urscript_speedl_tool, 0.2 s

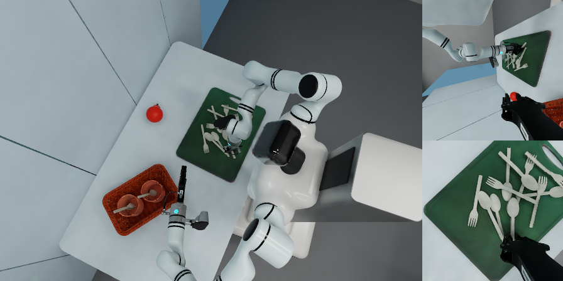R 100 1293 334, 0 100 -1, 94 0 34, 17. L -109 1053 190, 4 30 95, -20 94 -28, 28. Camera 1312, 0 96 29, 100 0 0

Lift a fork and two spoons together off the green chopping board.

speedl(in_tool([-0.002, 0.000, 0.007, 0.00, -0.06, -0.01]), a=5) # right
rq_move(214) # right
speedl(in_tool([0.000, 0.000, 0.000, 0.00, 0.00, 0.00]), a=5) # left
rq_move(139) # left
